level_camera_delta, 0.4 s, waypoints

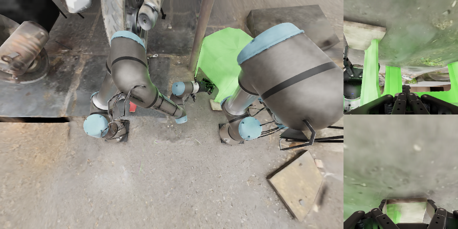R 421 760 331, -59 80 11, -13 4 -99, 77. L 297 632 433, 88 35 31, -33 0 94, 0. Camera 770, -1 95 32, 100 1 0

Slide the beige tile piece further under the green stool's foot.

R494502501500500500460 L500500500500500500499
